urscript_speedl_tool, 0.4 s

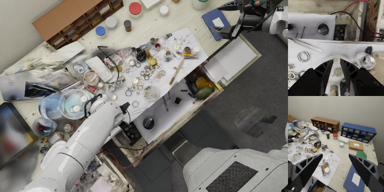R 281 661 373, -73 57 37, 44 -2 90, 80. L -120 880 17, 0 100 0, -74 0 -67, 30. Camera 895, 0 99 12, 100 0 0

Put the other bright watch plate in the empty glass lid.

speedl(in_tool([0.000, 0.000, 0.000, 0.00, 0.00, 0.00]), a=5) # right
rq_move(0) # right
speedl(in_tool([0.014, -0.048, -0.078, 0.00, 0.00, 0.00]), a=5) # left
rq_move(160) # left
